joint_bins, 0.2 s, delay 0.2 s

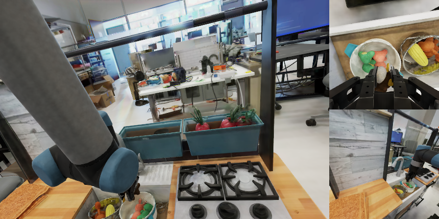R joints -197 14 67 -171 -90 170, 590 -37 190, 1 1 -100, 12 99 1, 22. Camera 246 -323 625, 90 23 -38, 17 -96 -21

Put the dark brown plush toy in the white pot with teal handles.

128 128 128 128 128 128 0
